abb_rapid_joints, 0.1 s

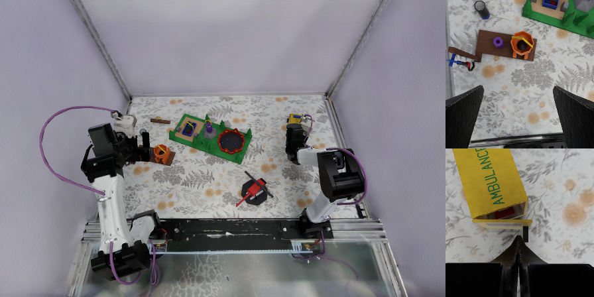R joints 8 98 41 19 33 22, 403 -329 60, 74 -43 -51, -50 -87 0, 0. L joints 17 54 65 -54 17 14, 244 340 263, 76 -6 -64, -8 -100 0, 88. Camera -170 14 965, 51 2 -86, 0 -100 -2
T_ROB_R: MoveAbsJ [8.2,97.7,40.6,19.0,32.5,22.2], vmax, fine, tool0;
T_ROB_R: g_MoveTo 0.0;
T_ROB_L: MoveAbsJ [17.3,54.4,65.0,-54.1,17.2,14.4], vmax, fine, tool0;
T_ROB_L: g_MoveTo 88.3;

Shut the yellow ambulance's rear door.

T_ROB_R: MoveAbsJ [5.9,98.9,43.7,19.1,29.6,19.5], vmax, fine, tool0;
T_ROB_L: g_MoveTo 89.2;
